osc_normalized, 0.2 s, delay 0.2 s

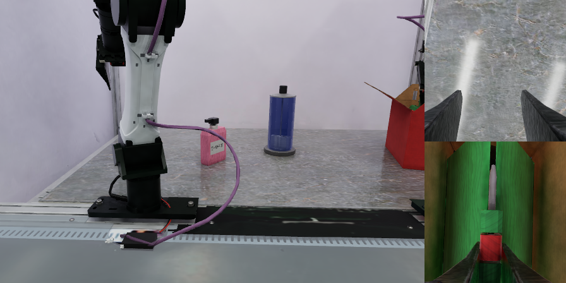R 371 -408 168, 74 -21 -64, -25 -97 2, 14. L 259 424 228, 62 17 -77, 25 -97 -1, 43. Camera -551 157 300, 96 4 -26, 4 -100 0

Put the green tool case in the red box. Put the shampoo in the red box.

[0.018, 0.135, 0.001, -0.003, -0.002, 0.098, 1.00, 0.000, 0.000, 0.000, 0.000, 0.000, 0.000, -0.03]
